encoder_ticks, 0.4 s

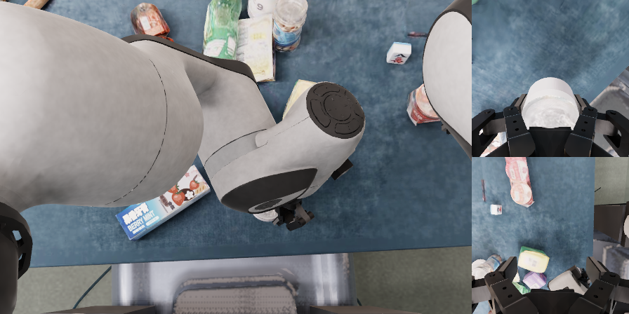R joints 0 -40 -1 -152 1 113 44, 337 -255 326, 1 2 -100, -100 2 -1, 85. L joints -2 17 -45 -146 21 143 -58, 249 -60 55, -14 16 -98, -80 -59 2, 57. Camera 115 -7 855, 26 0 -97, 0 -100 0
2044,1593,2037,316,2054,3333,2554,85,2021,2243,1535,392,2289,3678,1392,57

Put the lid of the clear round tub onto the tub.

2044,1593,2037,316,2054,3333,2554,85,1977,2287,1594,403,2355,3705,1346,17
